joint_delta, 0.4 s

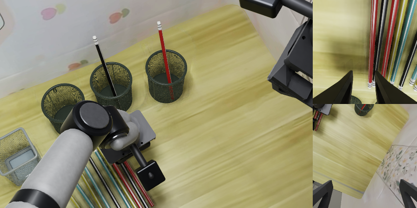R joints -105 54 -79 -105 106 71 12, 397 -150 412, 31 1 -95, 62 -76 20, 89. L joints -52 20 -67 -63 -52 -34 -56, 485 73 40, 7 1 -100, -23 97 0, 29. Camera 189 111 872, 40 -14 -90, -33 -94 0

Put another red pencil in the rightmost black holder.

R502505499495496498498501 L509493501509486498512501
